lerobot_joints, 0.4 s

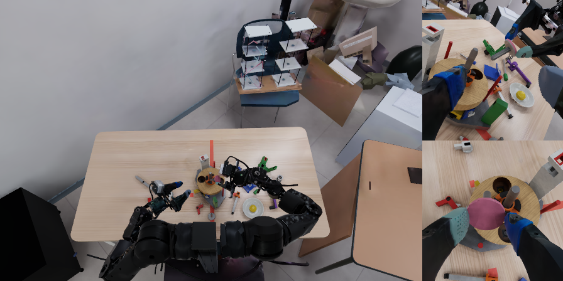R joints 39 53 -60 99 47 32 -26, 290 -39 207, 24 73 -64, 96 -25 7, 35. L joints 24 -43 4 102 -56 -44 1, 245 103 238, 59 -81 -6, -71 -55 45, 61. Camera -131 -18 1224, 52 1 -86, -2 -100 -2
{"right_j1.pos": 39.3, "right_j2.pos": 53.0, "right_j3.pos": -60.2, "right_j4.pos": 99.2, "right_j5.pos": 46.8, "right_j6.pos": 31.7, "right_j7.pos": -26.1, "right_grip.pos": 38, "left_j1.pos": 24.1, "left_j2.pos": -43.3, "left_j3.pos": 3.9, "left_j4.pos": 101.8, "left_j5.pos": -56.5, "left_j6.pos": -43.9, "left_j7.pos": 1.4, "left_grip.pos": 66}

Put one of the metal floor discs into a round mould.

{"right_j1.pos": 50.2, "right_j2.pos": 43.3, "right_j3.pos": -64.7, "right_j4.pos": 95.2, "right_j5.pos": 54.7, "right_j6.pos": 28.0, "right_j7.pos": -51.6, "right_grip.pos": 24, "left_j1.pos": 19.1, "left_j2.pos": -49.1, "left_j3.pos": 15.1, "left_j4.pos": 88.3, "left_j5.pos": -27.1, "left_j6.pos": -43.4, "left_j7.pos": -36.3, "left_grip.pos": 90}
